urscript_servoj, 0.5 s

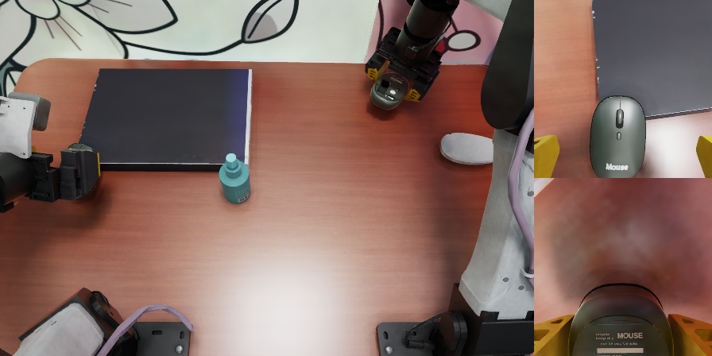R joints 1 129 104 -63 -1 37, 444 -211 41, 5 3 -100, -57 -82 -5, 57. L joints 41 62 31 -25 34 38, 253 330 109, 72 -11 -69, -14 -99 1, 88. Camera -29 18 581, 46 1 -89, 0 -100 -1
servoj([0.0261, 2.2524, 1.8176, -1.0934, -0.0257, 0.6427]) # right
rq_move(101) # right
servoj([0.7111, 1.0738, 0.5454, -0.4435, 0.5906, 0.6651]) # left
rq_move(17) # left

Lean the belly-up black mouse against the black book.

servoj([0.0907, 2.0404, 1.5499, -0.8026, -0.2638, 0.8005]) # right
rq_move(114) # right
servoj([0.5774, 1.1443, 0.6270, -0.4728, 0.6604, 0.3184]) # left
rq_move(0) # left
